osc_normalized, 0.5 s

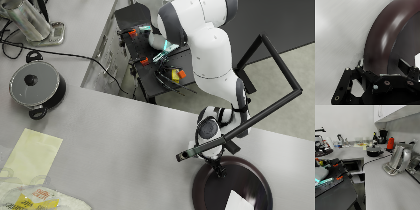R 713 -44 37, 41 10 -90, 88 22 43, 87. Camera 639 -290 1005, -30 13 -95, 38 92 0

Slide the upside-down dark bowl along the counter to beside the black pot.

[-0.060, -0.018, -0.023, 0.000, 0.000, 0.000, -1.00]
